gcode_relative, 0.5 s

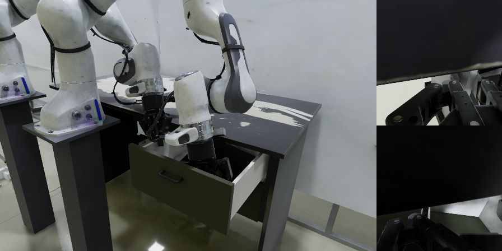R 47 -737 207, -7 -29 -95, 34 -91 25, 86. L 113 -490 269, -24 -35 -91, 9 -94 34, 20. Camera -475 -1017 665, 76 52 -39, 57 -82 3

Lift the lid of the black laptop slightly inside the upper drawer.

T1 G91 G1 X0.2 Y-0.2 Z0.3 A0.0 B0.0 C0.0 S86.4
T2 G91 G1 X0.0 Y0.0 Z0.0 A0.0 B0.0 C0.0 S0.0
